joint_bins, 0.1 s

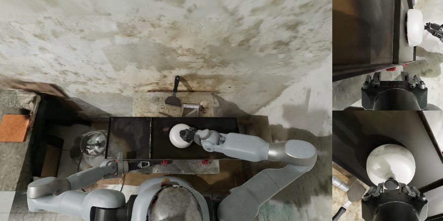R joints 35 36 -98 127 -85 29 -21, 396 -89 162, 35 40 -85, -79 61 -4, 39. L joints 56 -18 45 -105 -108 16 30, 223 77 54, 16 -92 -37, 1 -37 93, 54. Camera 74 30 1326, 38 -1 -93, 1 -100 2

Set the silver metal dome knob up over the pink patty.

127 128 127 128 127 127 128 0 128 128 128 128 128 128 128 135
